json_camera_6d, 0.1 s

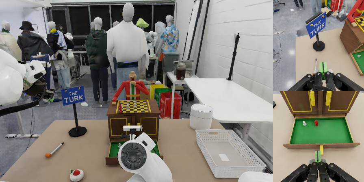R -19 291 773, -3 36 93, 100 -1 4, 1. L -396 36 801, 14 42 90, 98 5 -17, 0. Camera 623, -1 -94 -33
{"right": {"position": [-0.019, 0.291, 0.773], "rotation": [-0.028, -0.934, 0.356, 0.999, -0.015, 0.041], "gripper": 0.001}, "left": {"position": [-0.396, 0.036, 0.801], "rotation": [0.116, -0.908, 0.403, 0.984, 0.050, -0.171], "gripper": 0.000}}

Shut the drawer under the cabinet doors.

{"right": {"position": [-0.009, 0.326, 0.770], "rotation": [-0.028, -0.911, 0.411, 0.999, -0.017, 0.030], "gripper": 0.001}, "left": {"position": [-0.396, 0.035, 0.801], "rotation": [0.116, -0.908, 0.403, 0.984, 0.050, -0.171], "gripper": 0.000}}
